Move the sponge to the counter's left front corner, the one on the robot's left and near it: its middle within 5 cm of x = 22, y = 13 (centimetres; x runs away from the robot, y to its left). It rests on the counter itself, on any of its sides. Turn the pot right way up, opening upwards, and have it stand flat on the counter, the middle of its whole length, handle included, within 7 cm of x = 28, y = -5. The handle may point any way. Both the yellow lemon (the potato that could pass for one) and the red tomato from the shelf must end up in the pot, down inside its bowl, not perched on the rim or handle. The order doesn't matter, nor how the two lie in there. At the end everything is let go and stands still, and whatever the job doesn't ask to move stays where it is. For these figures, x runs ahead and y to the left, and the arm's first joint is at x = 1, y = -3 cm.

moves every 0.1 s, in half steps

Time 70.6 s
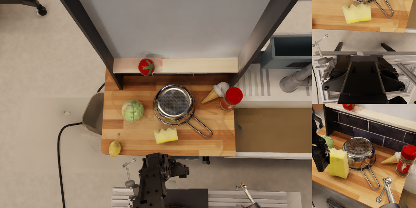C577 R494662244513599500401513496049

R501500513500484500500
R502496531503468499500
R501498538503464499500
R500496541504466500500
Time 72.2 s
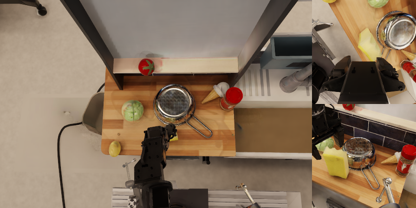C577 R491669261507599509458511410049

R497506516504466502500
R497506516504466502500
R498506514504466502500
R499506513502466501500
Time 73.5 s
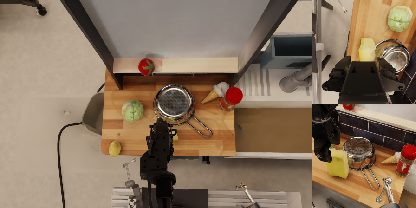C577 R490673264499599511518511402049

R502496505
R500496504
R498498504
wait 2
R502514505
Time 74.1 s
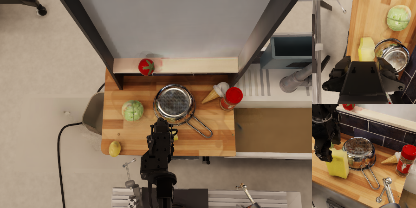C577 R490673265499599513517513402049

R504526506
R505530504
R503520499
R501516498
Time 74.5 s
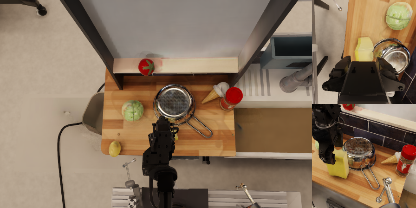C577 R491676266499599513517513402049

R500516500
R500518500
R501518498
R499520497
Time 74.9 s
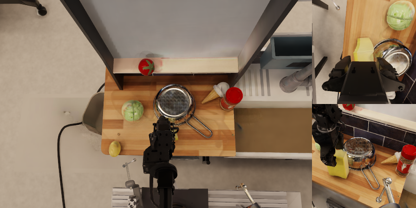C577 R491679266499599513516513402049

R499520497
R499512497
R497506497496498498472
R499504497498498499472
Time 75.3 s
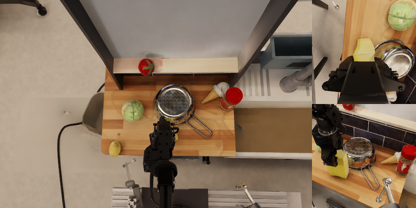C577 R491681266499599513516513402032

R502504496498500499484
hold
hold
hold
R501502498498500499506
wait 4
R484482497500504500500
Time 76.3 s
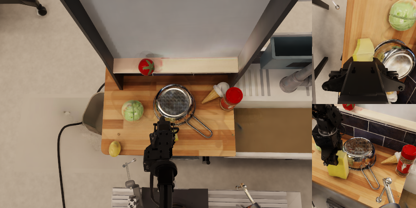C577 R491681266499599512515512402026

R469464496500506500500
R448466495500508500500
R435470498504514500500
R449478498503508499500
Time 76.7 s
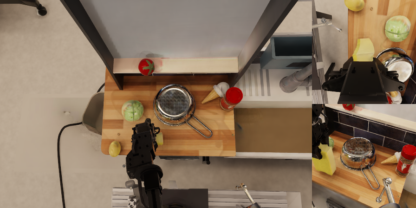C577 R480677264499600509506510401026

R451482503503510499500
R442484508503518499500
R440492513503518499500
R447500516501518498500
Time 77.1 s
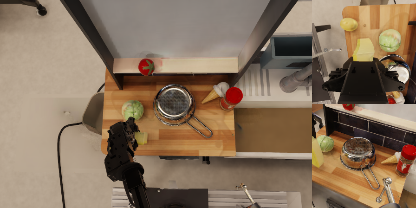C577 R469675265500599511491511401026

R455504518501518498500
R462504518502518496500
R467508516501518498500
R471508516501518498500
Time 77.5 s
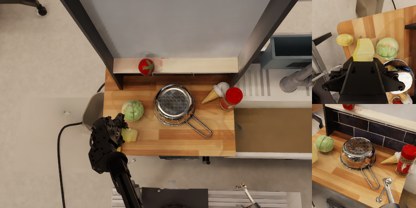C577 R462677268503599510475511404026

R484502511501510498500
R487502510503510499500
R484506511503516499500
R485504509501510498500
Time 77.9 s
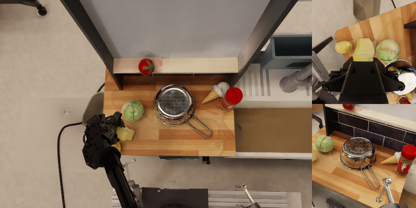C577 R459679270504599510466510407026

R491506507
R492506508
R491506507
R492506508
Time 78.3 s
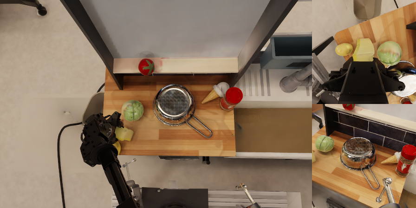C577 R458681270505600508465509407026

R492508508
R495506507
R498502506504498502524
R498498506504498502524
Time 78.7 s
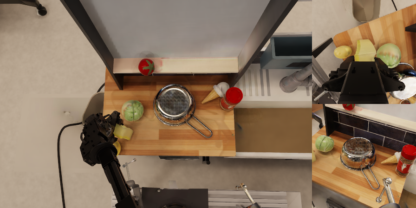C577 R457682271505599509465510407041

R498498504503498499514
R498498504
R498498504
hold
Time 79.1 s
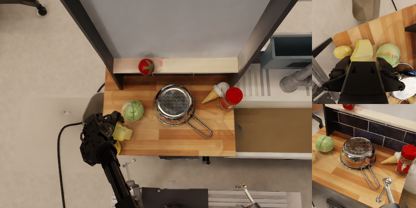C577 R457682271505599510465511407048

hold
hold
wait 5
R502472496
R502444494
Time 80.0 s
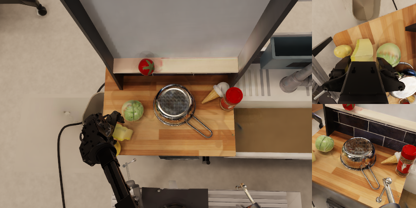C577 R458680270506599509466511407048

R528444495
R550452495
R554466495
R563488496497506503500
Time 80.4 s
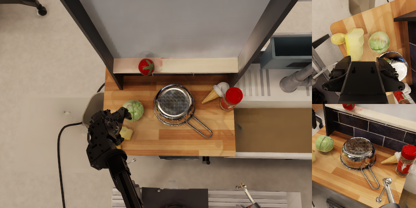C577 R466671271506599512467514407048

R568506499496508505500
R572514498498510506500
R542508498499506506500
R542508498498508506500
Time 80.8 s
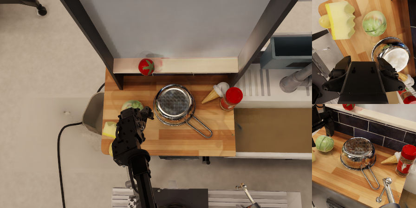C577 R478673271505599510463511408048

R556512502499508508500
R571516502499510508500
R539508500499508506500
R539508501498508506500
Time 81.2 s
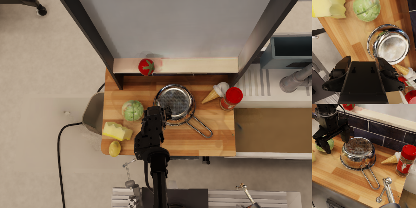C577 R489675272503600509459509409048

R553514503499508508500
R555514504499512506500
R551518502497512507500
R557520505498512510500
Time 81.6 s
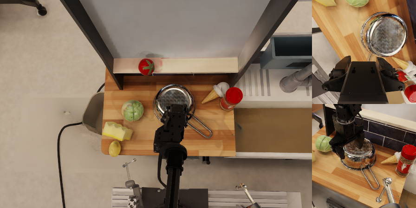C577 R500678273500600508455507411048

R558522507499514508500
R549522508499514508500
R535526509500512511500
R527528509501512509500
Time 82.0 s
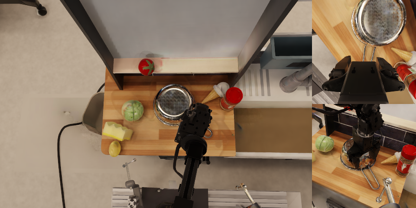C577 R509684274495600507448503415048

R517530507499514508500
R510530507501512509500
R506516507501506507500
R503514503499508506500
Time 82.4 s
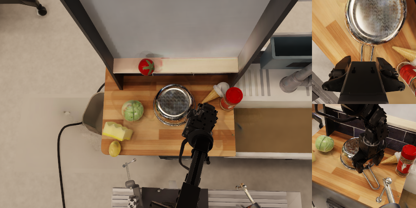C577 R511689275492600506443500418048

R500516504499510506500
R501514503499508506500
R500512504502506505500
R500512504503506503500
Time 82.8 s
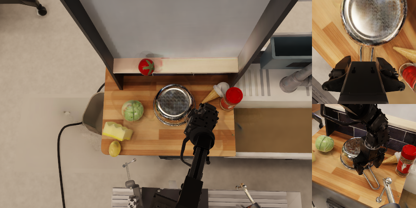C577 R511691276491599506440499420048

R499512502
R497512501
R497512501
R497510501
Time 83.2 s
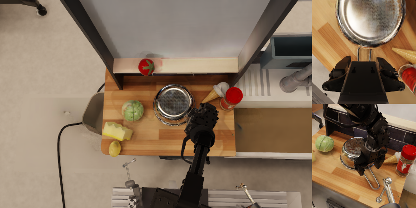C577 R512693277491599508439500420048

R496506498
hold
hold
hold
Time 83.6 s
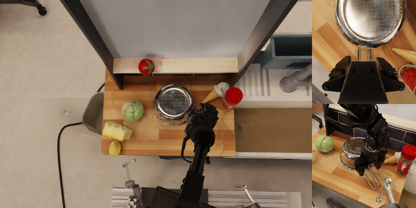C577 R512694277491599508439500421048

R498512499
R500520500498502504500
R500520496
R499514497
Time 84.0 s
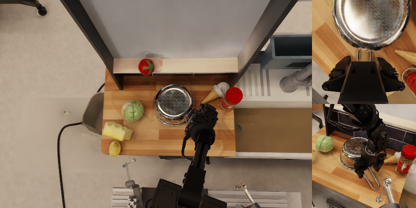C577 R511697277489599507439499421048

R498512499
R500514500
R498514499
R498514499
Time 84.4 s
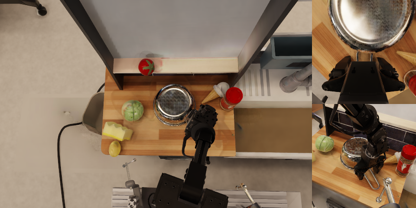C577 R512700277489599507439499421048

R498508499
R498504499500500500460
R498504499500500500460
R498502499499502502466
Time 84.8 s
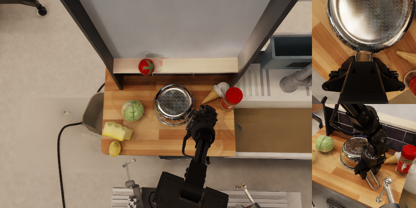C577 R512700277489599508439500421031

R499502497499502502470
R499502497499500502470
R499504497499500502470
hold
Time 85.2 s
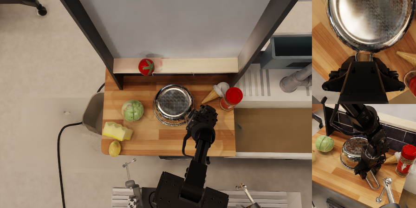C577 R512700277489599508439499421031

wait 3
R494486499500504500490
R488470497501506498490
R477468497503516497490
R467470501503524497490
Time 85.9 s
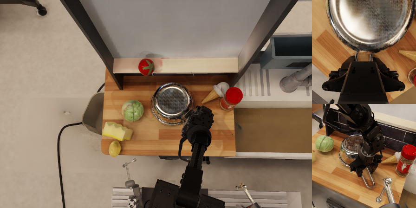C577 R508697276489599509430498429031

R465482505503528499490
R470490504503528499490
R472498503501530498490
R474500504502526496490
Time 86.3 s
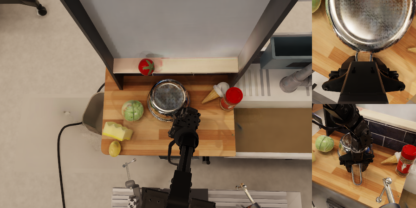C577 R501697276491599509415497448031

R484500502503514497490
R490502502503510499490
R492504503503514499490
R489504504503514499490
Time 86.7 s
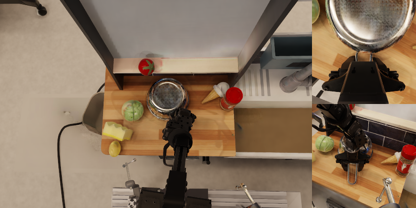C577 R499698276492599511409498458031

R491502501501510498490
R493502501501508498490
R493504501501510498490
R493506501501508498490
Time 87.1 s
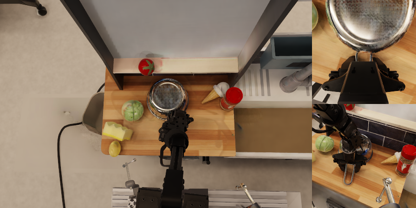C577 R497700276493599512406498467031

R497502503501502498516
R501498503501500498516
R500498500501498498514
hold
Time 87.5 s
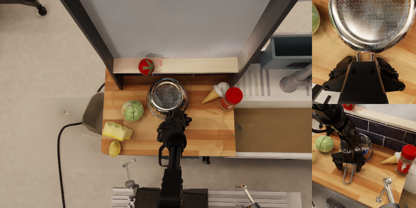C577 R496700276493599512405498468046

hold
hold
hold
hold
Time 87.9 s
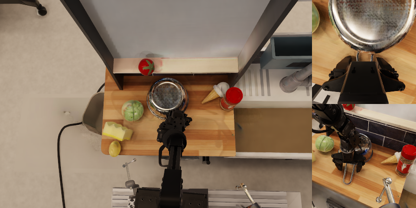C577 R496700276494599512406498467046

hold
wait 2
R501490503513504495500
R502482501529506488500
R502478496535504489500
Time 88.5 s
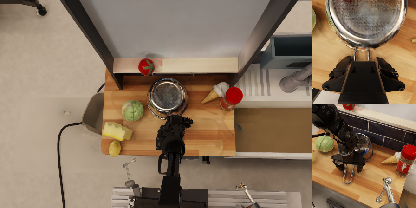C577 R497699276500597525405508471046

R499474497534502493500
R501476498535500495500
R500476500538498497500
R502478494537498501500
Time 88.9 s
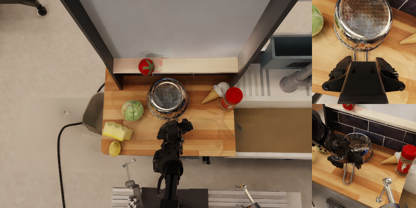C577 R497694276503587550405518474046

R504478495536498502500
R504482491535496504500
R506486485534496506500
R506492481532494512500
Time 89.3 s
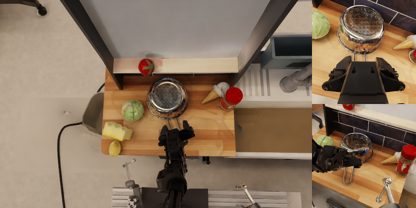C577 R498690275497570572405521476046

R507498479530492515500
R508502486516496509500
R507510488510496513500
R503506493519492517500
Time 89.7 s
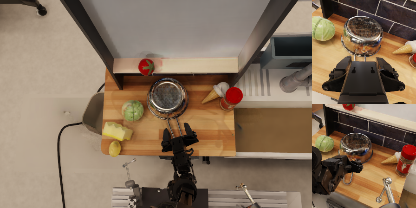C577 R498689272486556582405516473046

R506512487509498515500
R504512491512496518500
R502510494521492522500
R505518493522496525500
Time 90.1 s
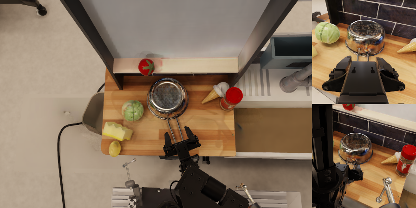C577 R498691270474542587405504470046

R504514500525498524500
R504512500512500514500
R506508501
R503500503
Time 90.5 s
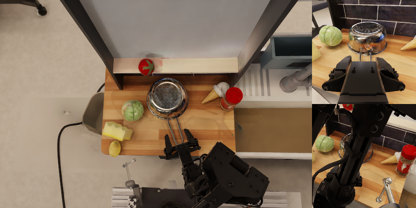C577 R498693270470533589405497469046

R505500504
R505500504
R503500503
R504500502
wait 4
R500508500
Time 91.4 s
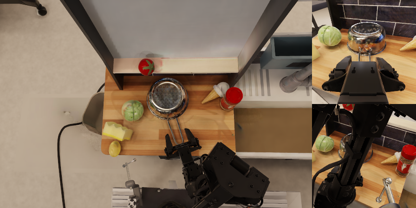C577 R498693270471533590405498469046

R501516503
R502516501
R502516501
R502514501
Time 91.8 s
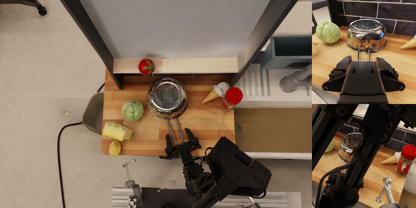C577 R499695270470533590405499469046

R502516501
R502514501
R500510500500500500460
R500504500500500500460
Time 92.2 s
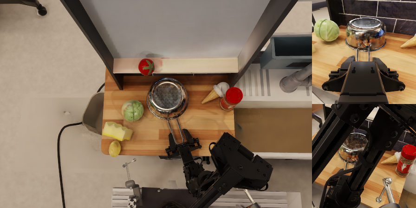C577 R499697271470531590405500469030

R500502500500502500468
R498504499497500501474
R499504497497500501474
R501504498497502501474
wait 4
R501478494495502502490
R499454491490502502490
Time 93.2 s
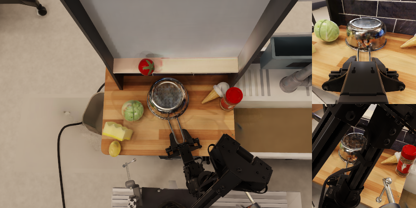C577 R499696270470534589405498469027

R503428477482506507490
R506408466479508513490
R514394462497510516490
R518388458510514522490
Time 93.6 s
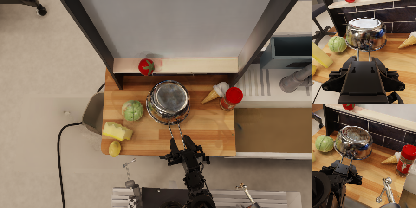C577 R500680264468540586406478475027

R518414469522516520490
R511440485530514515490
R504462491530512522490
R501472492532510522490
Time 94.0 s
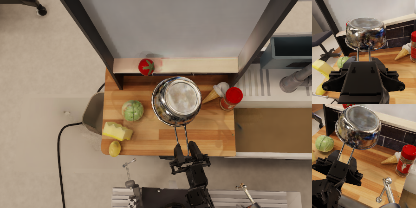C577 R502668260473518595407469479027

R500486496508514558490
R499494497483514595490
R498494499478512602490
R500492500477512599490
